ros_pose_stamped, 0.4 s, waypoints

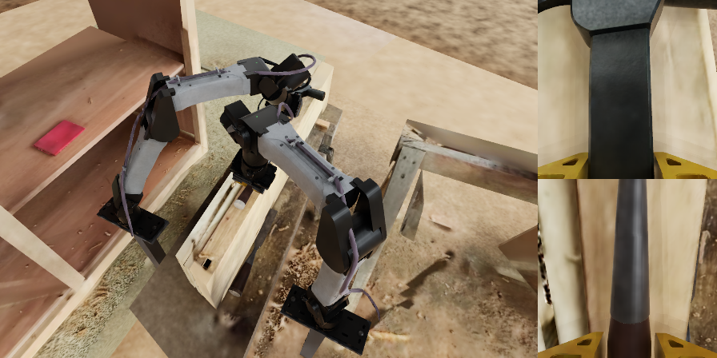R 150 -27 195, 11 18 -98, 5 -98 -18, 22. L 465 15 189, 64 -1 -77, 1 -100 2, 26. Camera -253 -283 831, 55 28 -79, 46 -89 0
right_pose: {position: {x: 0.1498, y: -0.0273, z: 0.1953}, orientation: {x: -0.994, y: -0.019, z: -0.059, w: 0.092}}
right_gripper: {position: 0.0224}
left_pose: {position: {x: 0.4647, y: 0.0148, z: 0.1895}, orientation: {x: 0.940, y: 0.010, z: 0.341, w: 0.007}}
left_gripper: {position: 0.0264}

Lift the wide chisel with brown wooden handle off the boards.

right_pose: {position: {x: 0.1499, y: -0.0299, z: 0.1943}, orientation: {x: -0.994, y: -0.019, z: -0.060, w: 0.085}}
right_gripper: {position: 0.0578}
left_pose: {position: {x: 0.4715, y: 0.0253, z: 0.1871}, orientation: {x: 0.936, y: 0.021, z: 0.351, w: -0.011}}
left_gripper: {position: 0.0701}
